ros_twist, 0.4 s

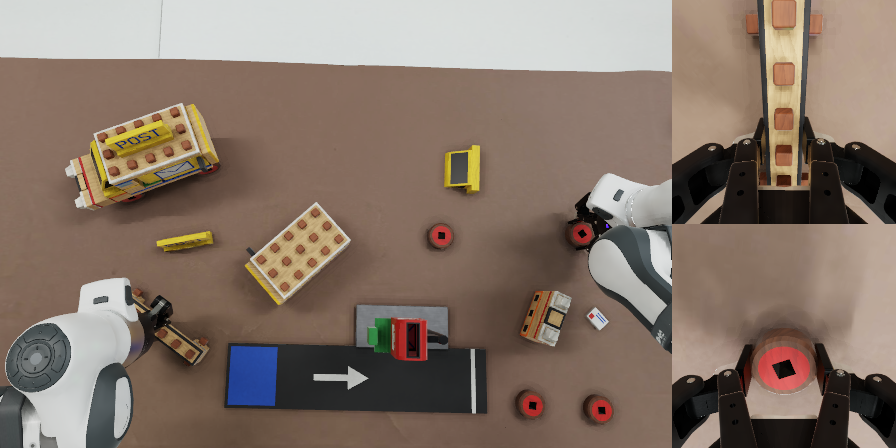R 564 -502 16, -2 0 -100, 98 19 -2, 52. L 381 321 43, 0 0 -100, 82 -58 0, 32. Camera 450 10 878, 15 -2 -99, 0 -100 2

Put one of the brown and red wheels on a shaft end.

right_twist: {linear: {x: -0.027, y: 0.114, z: 0.107}, angular: {x: 0.11, y: 0.09, z: 0.02}}
right_gripper: {position: 0.012}
left_twist: {linear: {x: 0.017, y: -0.058, z: 0.133}, angular: {x: -0.05, y: -0.12, z: -0.08}}
left_gripper: {position: 0.000}
